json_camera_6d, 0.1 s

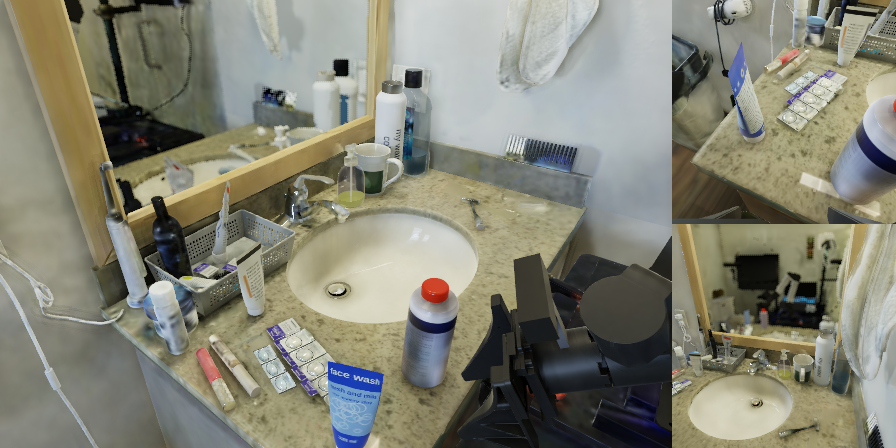R 152 201 498, -83 30 47, 28 -51 81, 74. Camera 495, -1 -86 -50
{"arm": {"position": [0.152, 0.201, 0.498], "rotation": [-0.483, -0.805, -0.344, 0.280, -0.515, 0.810], "gripper": 0.074}}

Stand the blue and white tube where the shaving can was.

{"arm": {"position": [0.127, 0.203, 0.485], "rotation": [-0.374, -0.859, -0.350, 0.339, -0.477, 0.811], "gripper": 0.074}}
